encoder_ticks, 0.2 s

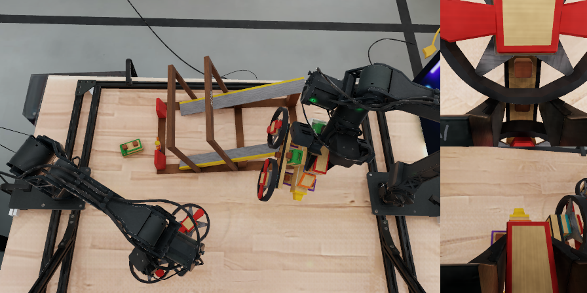R joints -17 81 86 -85 -32 -101, -8 -191 271, -47 28 -84, 14 96 25, 31. L joints -28 106 78 -59 -3 108, -155 144 95, 3 -6 -100, 71 70 -2, 31. Camera -289 24 1029, 40 0 -92, 2 -100 1
1852,2972,3024,1077,1685,896,31,1734,3257,2940,1374,2015,3279,31

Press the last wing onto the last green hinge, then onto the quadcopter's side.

1852,2972,3024,1077,1685,896,12,1760,3186,2858,1398,2003,3233,12
